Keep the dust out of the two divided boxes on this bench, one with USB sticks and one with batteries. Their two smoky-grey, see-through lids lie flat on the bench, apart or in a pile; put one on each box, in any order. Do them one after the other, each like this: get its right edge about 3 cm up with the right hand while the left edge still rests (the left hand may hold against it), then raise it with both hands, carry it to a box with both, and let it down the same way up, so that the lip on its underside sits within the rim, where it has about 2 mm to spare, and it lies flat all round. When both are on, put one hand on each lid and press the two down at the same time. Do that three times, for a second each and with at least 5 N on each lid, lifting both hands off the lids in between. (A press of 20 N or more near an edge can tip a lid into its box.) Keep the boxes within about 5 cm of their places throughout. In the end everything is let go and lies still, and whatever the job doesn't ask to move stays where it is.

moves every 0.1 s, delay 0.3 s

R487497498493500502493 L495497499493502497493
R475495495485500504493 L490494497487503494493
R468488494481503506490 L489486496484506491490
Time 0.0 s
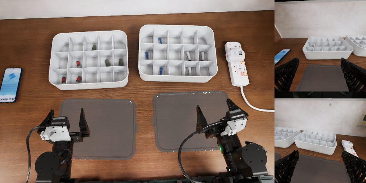C568 R553651303481508598598498519094 L438655299495512599600503504094

R473479496483510508493 L494475497487511490493
R476483498483514509491 L498478498488514490490
R477488500483516510494 L500482499489515491493
R487487503490516510500 L504481502495515495500
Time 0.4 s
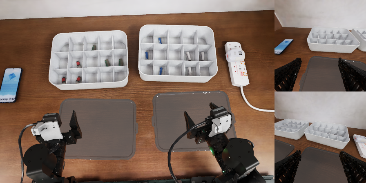C568 R538654299469531590595503531081 L430659297493536593599495510081

R483488503491514511493 L501483503496514496493
R475491500488512511493 L496486501494512496493
R475491500490509511500 L494487502495510498500
R471494500489509512493 L492488503496510499493
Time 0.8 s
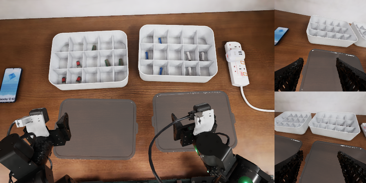C568 R529657296476549584597511521070 L427660294506554584598483504069

R467498498487508512493 L489491502494510498493
R468497499489506511500 L489492503495509499500
R467502497487506511493 L487495504495509499493
R463506495485505511493 L486498502493509498493
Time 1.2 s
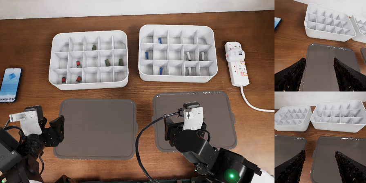C568 R520660295478561576597518514062 L424662293516566574597474502061

R465502496487504511500 L486496504495507499500
R465509495485503511493 L486501505495507499493
R463513494484503512493 L485506503493507499493
R466509495486502510500 L485505503494506499500
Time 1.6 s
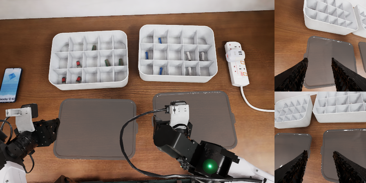C568 R511665293478572566597524506053 L422666291526574562594467500053

R466513495488502510495 L484511502494505500500
R465514496490502510495 L484514503495504501500
R468516496490501508500 L485516502495504501500
R474516497493501506500 L487515503499503503500
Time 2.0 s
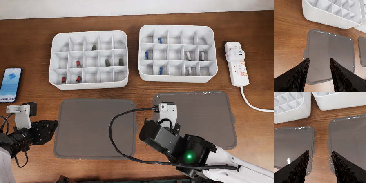C568 R505671292476579556596529501046 L420670291533578553592461499048

R477511499497501506500 L487512506502502504500
R481510500500501505500 L491512504503501503500
R487511499500501503500 L496514500
R492512498 L498514499
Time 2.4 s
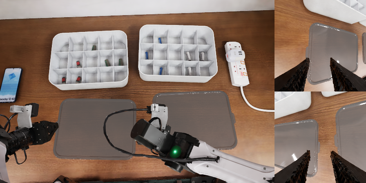C568 R497679291471582550594534497044 L417677291534580548592461498048

R496514498 L498511499
R496513498 L498510499
R496512498 L498510499
R496512498 L498510500
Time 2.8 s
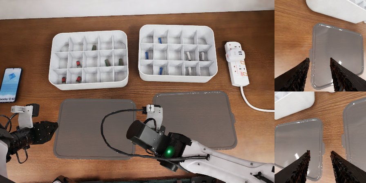C568 R495681291470581550593536497044 L417680291534580549592462498048

R496511498 L498509500
R497509498 L498506500
R498506499 L498503499
R498504499 L498502500
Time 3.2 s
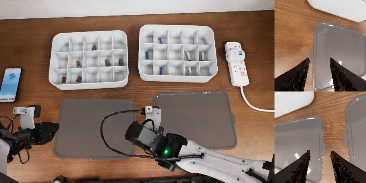C568 R494684291470581550593536497044 L417683291534580549592461498048

R498503499 L498502500
R499503500 L498502500
R499503500 L498502500
R499504500 L498502500
R499504500
R499503500
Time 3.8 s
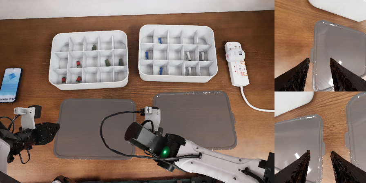C568 R493685290470581550593536497044 L416684291534580549592462498048

R499503500
R499503500
R499503500
R499503500
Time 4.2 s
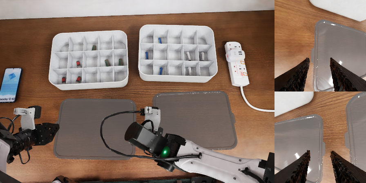C568 R493685290470581550593536497044 L416684291534580549592462498048

R499503500
hold
hold
hold
hold
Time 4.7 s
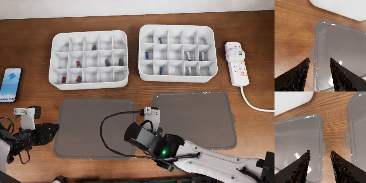C568 R493686290470582549593536497044 L416684291534580549592462498048

R498506501 L500505504
R495511501 L500510507
R494515500 L503513505
R495516500 L506513502
R497516500 L506512501
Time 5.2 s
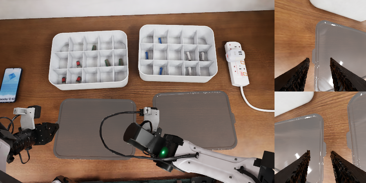C568 R492687291470581550593537497044 L415686292533580550593463497048

R499516500 L506512501
R502514498499500498500 L507511498497500498500
R503511496498500497500 L509510495495500498500
R500510496497500497500 L512507496495500498500
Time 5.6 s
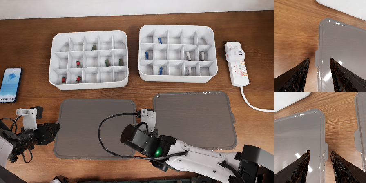C568 R490693291470581550593537497044 L415690292533580550593463498048

R496509496497499498500 L516507496495500498500
R491506496497498500500 L519507494495501497500
R487504495496498502500 L521507491494501495500
R484501494495497504500 L522507490494501494500
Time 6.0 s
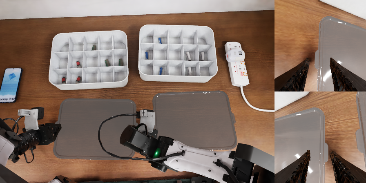C568 R489693291471580552593536497044 L416691293533580550593463498048

R480498493495496506500 L524508489494501493500
R481482495497496512495 L520506491494501494500
R480468497499496518495 L518505492495501494500
R479466497499496518500 L517505493495501495500
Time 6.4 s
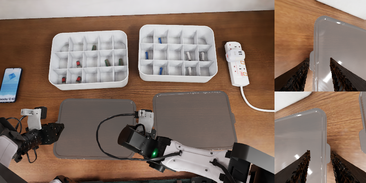C568 R488693291470580553593537497044 L418691293535579551592461497048

R481461497499495521492 L517504494496501495500
R484461496499495524492 L516502495496501495500
R485463494498494525489 L516501496497501496500
R486466493497493524492 L515499497498502496500
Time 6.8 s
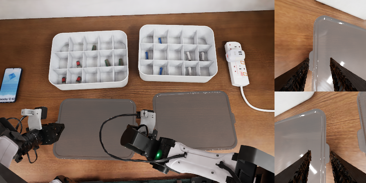C568 R489689291464576555590544497034 L418691293535579551592461497048

R486474492497492524491 L515498498498502496500
R486479491497491526494 L515497499499502495500
R485492489495491524493 L516495500500502495500
R484503487493490520495 L517494501501502495500
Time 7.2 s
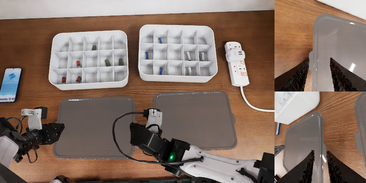C568 R490684292452567557581559498023 L418691293534579550592462497048

R488507488493491517495 L516493502501502495500
R488507487493490516500 L516492503502503495500
R487492488495490514500 L514487505504503496500
R486482490497491511500 L513483506505503497500
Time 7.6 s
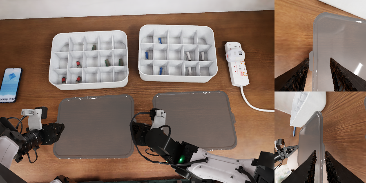C568 R489684292438554557565576499017 L418691293533580550593463498048

R485470492499492510500 L510474507505503498500
R486462493501492510500 L507467508505502499500
R485460495501492511500 L506467507504502492493
R484461496502492511500 L505470507503502486493
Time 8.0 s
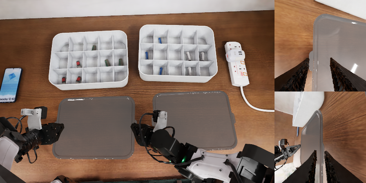C568 R489684291434551555559580497016 L418689292532580550593464498048

R484464496501492509500 L505474506502502481494
R484463496501492509500 L506476507503502479500
R484462497502493511500 L503469509505502481491
R484461498502493513500 L500462510506502482492
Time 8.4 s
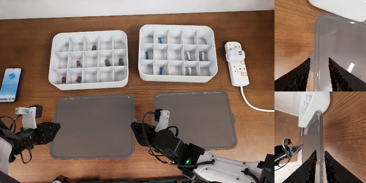C568 R489678290431548555556583498016 L418683291539579547589455501041

R485465497502493512500 L499464511507502484488
R487468497501493511500 L499471511507502484492
R486469495501492510500 L500477509506501482490
R485469494501491510500 L500481508505501480493
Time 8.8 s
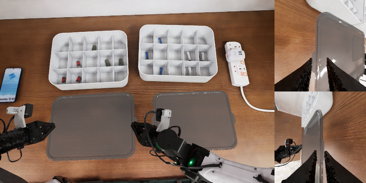C568 R489673291429544555552585499015 L416676290553572545580439503029

R484470493502491509500 L503484507504501479492
R483470492502490509500 L505486507504502479494
R483472492502490509500 L507488506504502480493
R482474492502490509500 L508491505503502481494
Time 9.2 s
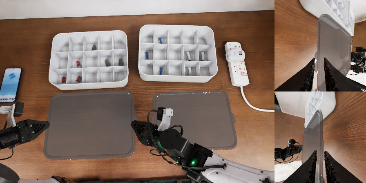C568 R489670291428541556549587499015 L416671291569557544562422503019

R482477491501490508500 L508493504503502487500
R482480491501490507500 L508494503502502492500
R484491491500490505500 L508497502501502496500
R486499491499491503500 L508499501500502496500
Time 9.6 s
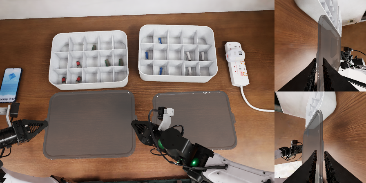C568 R489670291428541556549587498015 L416671291577544546549413502015

R489505490498491501500 L509502500499502496500
R490507490497491500500 L510503499499502496500
R491504490498491501500 L510501499499502497500
R493504491498492501500 L508501499499502497500
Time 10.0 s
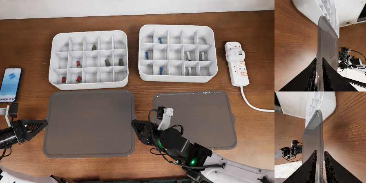C568 R489672292428542556549587498015 L415671292577542548548412500015

R494503491499493501500 L507502499499502497500
R495504492499493500500 L506503500
R496505493499494500500 L504504500500501498500
R497506494499494499500 L503504500
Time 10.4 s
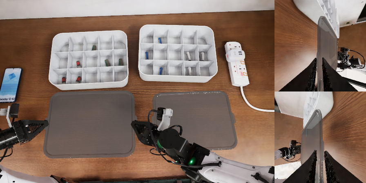C568 R489674291429542556549587497015 L416672292577542547547412501014

R498507494499494499500 L502504501
R499507495499495499500 L502502501
R498505494499494499500 L503501501
R498503494499494499500 L502499501
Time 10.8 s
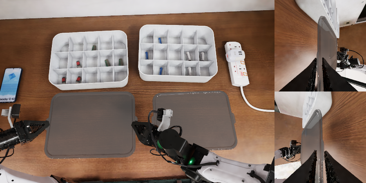C568 R489676291429543555549587496015 L416674292578541547546411501014

R498502494499494499500 L502499501
R498502494499494499500 L502499501
R497502494499494499500 L502499501
R497502494499494499500 L502499501
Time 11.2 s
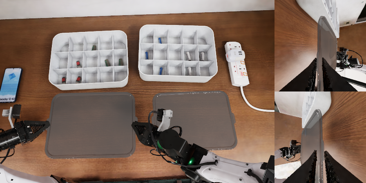C568 R490676291428543555549587496015 L416674292578541547546411501014

R497502494499494499500 L502499501
R497502494499494499500 L502499501
R497502494499494499500 L502499501
R497501495500495499500
R497500496501496499500
R498499497501497500500
R498499498
R498499498
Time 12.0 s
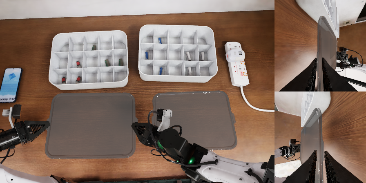C568 R490677290428544553550587496015 L416674292578541547546411500014

R498499498
R498499498
R498499498
R498499498
R499499498
R499499498
R498499498
R498499498
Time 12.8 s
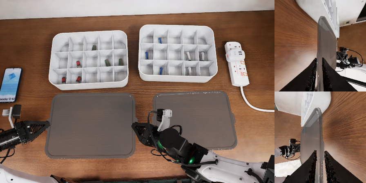C568 R490677290427544553550586497015 L416674292578541547546411500014

R498499499
R494484499502497503500 L501493500501499501500
R490469500503495507500 L502487500501498503500
R486456502504494510500 L503483499501497504500
R485441506505495503500 L500466504502497510500
R484428508505496495500 L498452509503498516500
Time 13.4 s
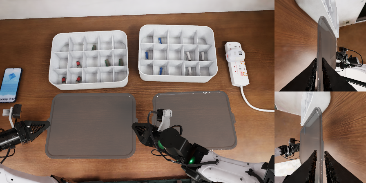C568 R490677289427545551551586497016 L416674292579541547546411500014

R483429515506496492495 L498448515503498518495
R481439521507497490509 L498451519503499518495
R480453527507496488500 L500460523502500515495
R479458531507496487500 L501465527502500515509
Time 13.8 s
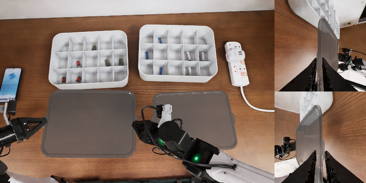C568 R490665291431554548560580495017 L416661294571549550557418500015

R479459528508495492509 L501473522502500513500
R478459533509495498500 L500482526500500508500
R478462537509495502500 L500490532498500503500
R477462539509495504509 L499495536498501500500
